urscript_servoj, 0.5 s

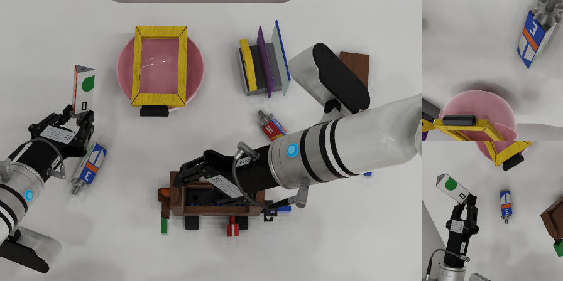R joints 53 76 -129 -94 -74 -54 -110, 292 21 271, -7 68 -73, -37 -70 -62, 42. L joints -6 -85 138 90 44 -14 76, 426 210 139, 79 -33 -51, 31 94 -13, 28. Camera 165 5 950, 27 0 -96, 0 -100 0
servoj([0.9333, 1.3302, -2.2515, -1.6441, -1.2991, -0.9512, -1.9190]) # right
rq_move(81) # right
servoj([-0.1076, -1.4870, 2.4112, 1.5726, 0.7715, -0.2420, 1.3281]) # left
rq_move(139) # left

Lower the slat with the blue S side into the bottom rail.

servoj([1.1083, 1.4876, -2.2045, -1.4174, -1.2463, -1.1401, -2.4336]) # right
rq_move(85) # right
servoj([0.0384, -1.3809, 2.0947, 1.5871, 1.0621, 0.4213, 1.5969]) # left
rq_move(253) # left
